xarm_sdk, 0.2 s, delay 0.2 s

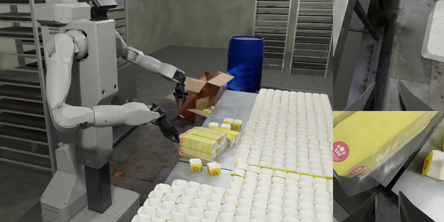R 585 -51 119, 47 34 -81, 68 -73 8, 27. L 382 480 119, 23 -54 -81, -96 -25 -10, 27. Base. Camera 1222 -1544 880, -40 85 -34, 91 42 0
right.set_servo_cartesian([584.9, -51.3, 119.3, 174.2, -35.1, 46.2])
right.set_gripper_position(252)
left.set_servo_cartesian([382.2, 480.0, 119.1, -172.9, -35.0, -79.5])
left.set_gripper_position(255)
base.move(0.0, 0.0, 0.0)

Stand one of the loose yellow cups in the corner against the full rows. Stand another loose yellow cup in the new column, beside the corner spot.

right.set_servo_cartesian([584.8, -51.2, 119.3, 174.3, -35.2, 46.2])
right.set_gripper_position(257)
left.set_servo_cartesian([382.1, 479.9, 119.0, -172.9, -35.0, -79.5])
left.set_gripper_position(253)
base.move(19.4, 1.9, -0.5)
